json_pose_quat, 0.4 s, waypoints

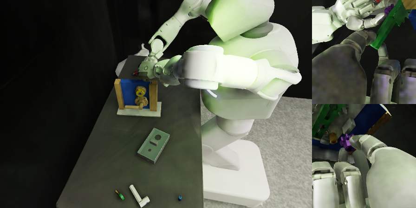R 488 -156 156, 16 98 -8, 10 6 99, 13, tips -47 -80 195, -45 -101 195, -29 -73 101, -9 -76 96, 11 -84 87. L 458 -93 242, 12 -67 -74, 99 12 5, 13, tips -41 85 192, -42 107 192, -23 80 98, -2 81 92, 15 86 84. Camera 364 727 826, 4 -70 -72, -100 -5 0
{"right": {"position": [0.488, -0.156, 0.156], "rotation": [0.025, 0.093, 0.728, 0.679], "gripper": 0.013, "thumb": [-0.047, -0.080, 0.195], "index": [-0.045, -0.101, 0.195], "middle": [-0.029, -0.073, 0.101], "ring": [-0.009, -0.076, 0.096], "little": [0.011, -0.084, 0.087]}, "left": {"position": [0.458, -0.093, 0.242], "rotation": [0.286, 0.623, 0.693, -0.224], "gripper": 0.013, "thumb": [-0.041, 0.085, 0.192], "index": [-0.042, 0.107, 0.192], "middle": [-0.023, 0.080, 0.098], "ring": [-0.002, 0.081, 0.092], "little": [0.015, 0.086, 0.084]}}

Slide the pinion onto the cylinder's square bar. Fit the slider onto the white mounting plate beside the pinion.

{"right": {"position": [0.488, -0.151, 0.156], "rotation": [0.025, 0.094, 0.727, 0.680], "gripper": 0.000}, "left": {"position": [0.458, -0.092, 0.236], "rotation": [0.288, 0.624, 0.691, -0.224], "gripper": 0.000}}
